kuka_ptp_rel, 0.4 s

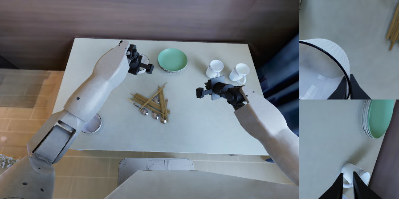R joints 4 -43 20 112 52 -14 49, 524 -239 182, 62 19 -76, 74 20 65, 14. L joints 27 26 -38 -86 -55 11 80, 624 130 158, 21 -9 -97, -91 34 -23, 5. Torso joints -442. Base. Head 0 67. Camera 159 60 841, 39 -1 -92, 1 -100 1

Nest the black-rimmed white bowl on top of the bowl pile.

R: GRIP(14.5)
L: PTP_REL {A1 7.04, A2 0.21, A3 1.58, A4 12.58, A5 3.36, A6 -8.14, A7 -2.51}
L: GRIP(0.0)
